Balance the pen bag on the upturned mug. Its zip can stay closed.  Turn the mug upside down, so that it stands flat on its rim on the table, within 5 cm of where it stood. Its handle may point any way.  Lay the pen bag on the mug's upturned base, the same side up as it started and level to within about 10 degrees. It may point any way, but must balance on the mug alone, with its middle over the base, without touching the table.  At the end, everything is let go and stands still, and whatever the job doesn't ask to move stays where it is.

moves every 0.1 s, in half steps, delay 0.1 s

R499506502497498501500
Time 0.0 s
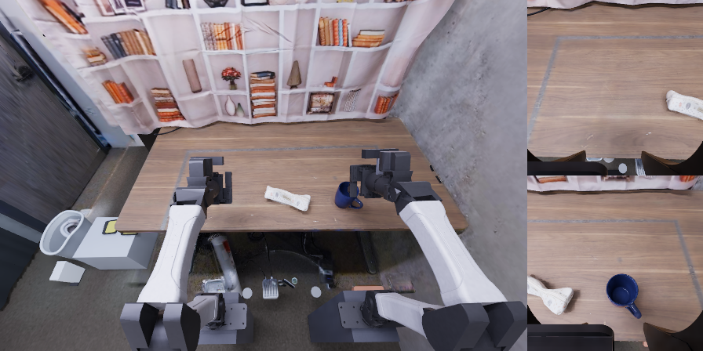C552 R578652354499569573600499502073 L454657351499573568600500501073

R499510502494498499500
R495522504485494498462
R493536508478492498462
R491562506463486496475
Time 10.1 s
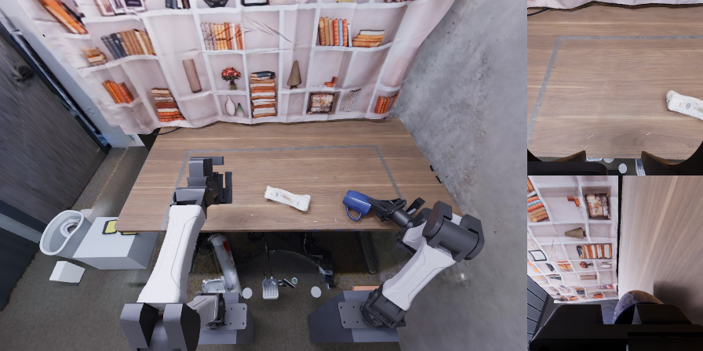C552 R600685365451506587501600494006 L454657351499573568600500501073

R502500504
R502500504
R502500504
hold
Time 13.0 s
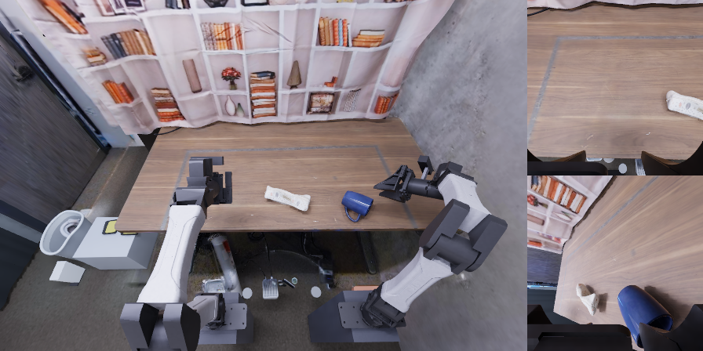C552 R602669366439554558568573503064 L454657351499573568600500501073

R480516495482470452505
R483516494484470453507
R484514495485470451500
R488516497485470451505
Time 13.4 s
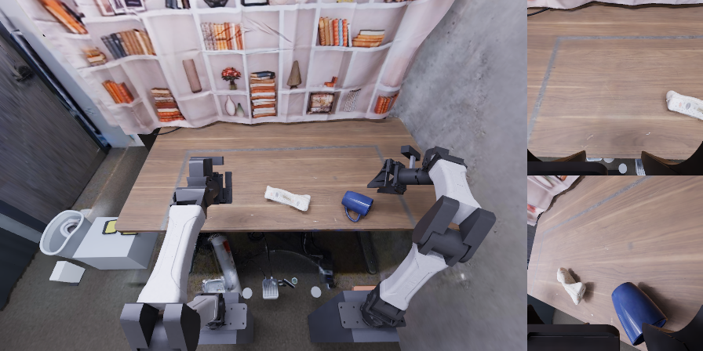C552 R598669367445570546582556512071 L454657351499573568600500501073

R488516500486470450500
R488518500486470450500
R491518499486470450500
R493516500488470451500
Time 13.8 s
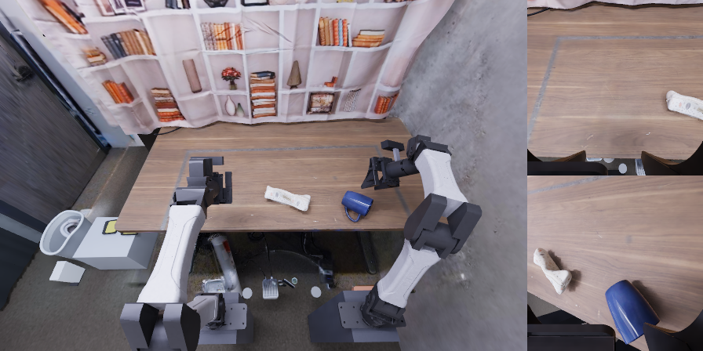C552 R595671368458584534590536524072 L454657351499573568600500501073

R496516502488472451500
R497514505489472449500
R497514505489470449500
R496514507489470449500
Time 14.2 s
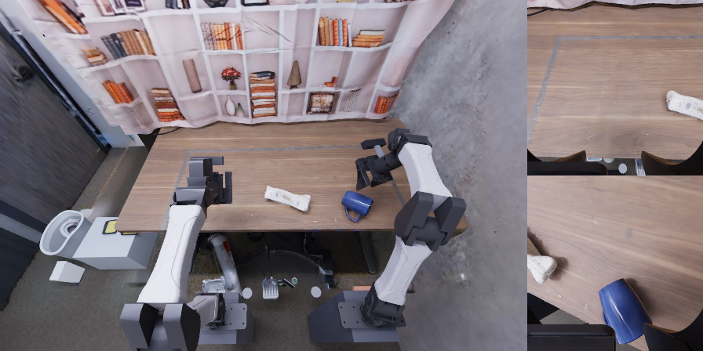C552 R592673370474593524592516537072 L454657351499573568600500501073

R497512505489470449500
R499512506490470447500
R499510509492470448500
R500510512492470448500
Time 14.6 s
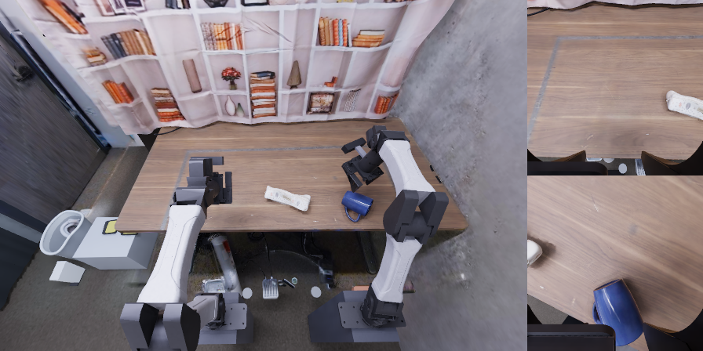C552 R589675371493598517586497551072 L454657351499573568600500501073

R501510514492470448500
R501508514492470448500
R499506513493470449500
R499504513494472452500
